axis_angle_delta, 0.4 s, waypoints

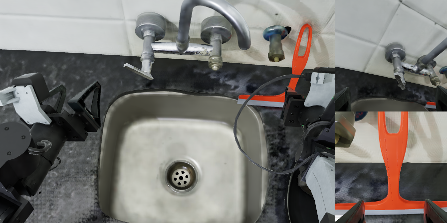R 391 -323 324, 84 0 -54, 0 -100 0, 57. L 294 134 471, 94 -24 -23, -10 -87 48, 83. Camera 40 -47 1023, 38 3 -93, 7 -100 0

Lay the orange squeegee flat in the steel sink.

right position: -0.1 0.1 -0.2; rotation: 0.79 0.28 0.54 0.3
left position: 0.1 0.0 0.2; rotation: -0.30 -0.95 -0.11 0.5; gripper: 8.3
